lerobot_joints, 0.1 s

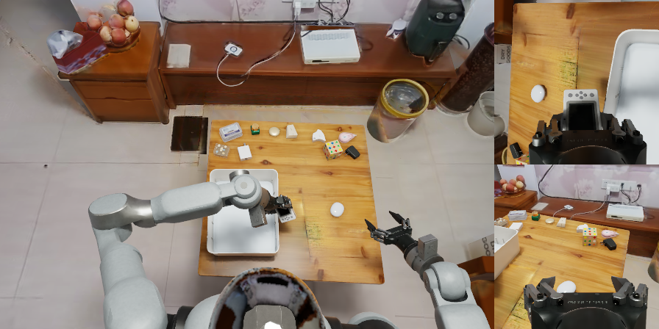R joints -124 36 65 117 48 -19 -20, 387 -387 209, 76 31 -57, 37 -93 -1, 86. L joints 12 -57 49 -105 32 -4 60, 408 -88 150, 15 -48 -86, -18 84 -50, 55. Camera 6 26 1298, 44 2 -90, 7 -100 1
{"right_j1.pos": -123.8, "right_j2.pos": 36.4, "right_j3.pos": 65.3, "right_j4.pos": 117.3, "right_j5.pos": 47.7, "right_j6.pos": -19.3, "right_j7.pos": -20.5, "right_grip.pos": 85, "left_j1.pos": 12.2, "left_j2.pos": -57.0, "left_j3.pos": 49.0, "left_j4.pos": -105.2, "left_j5.pos": 32.5, "left_j6.pos": -3.7, "left_j7.pos": 59.7, "left_grip.pos": 54}

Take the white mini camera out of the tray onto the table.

{"right_j1.pos": -123.8, "right_j2.pos": 36.4, "right_j3.pos": 65.3, "right_j4.pos": 117.3, "right_j5.pos": 47.7, "right_j6.pos": -19.3, "right_j7.pos": -20.5, "right_grip.pos": 86, "left_j1.pos": 11.9, "left_j2.pos": -58.9, "left_j3.pos": 52.5, "left_j4.pos": -107.4, "left_j5.pos": 40.5, "left_j6.pos": -5.3, "left_j7.pos": 58.2, "left_grip.pos": 29}
